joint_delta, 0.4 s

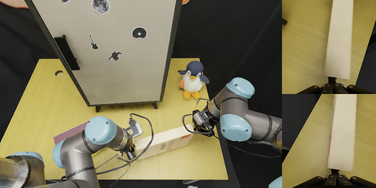R joints 72 -92 139 -128 -79 47, 346 -241 172, -10 23 -97, 91 41 0, 0. L joints 24 -92 149 -162 -90 -180, 270 44 173, 10 -23 -97, -91 -41 0, 0. Camera 79 -6 902, 53 2 -85, 1 -100 -1

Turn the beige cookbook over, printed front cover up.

R493518481514494443499 L447501498498526402499
